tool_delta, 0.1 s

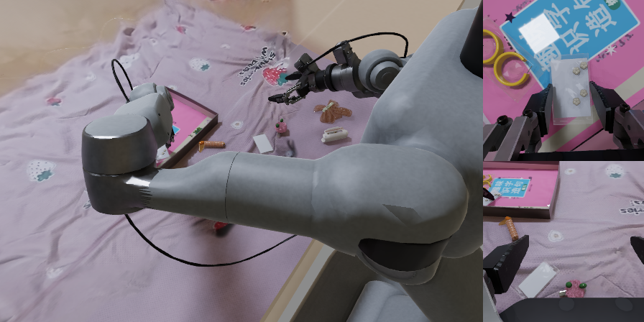R 102 696 798, -71 57 42, 51 -1 86, 100. L -243 844 700, -13 94 31, 92 0 38, 38. Camera 858, 0 79 61, 100 0 0

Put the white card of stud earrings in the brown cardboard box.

L501500499500500500492
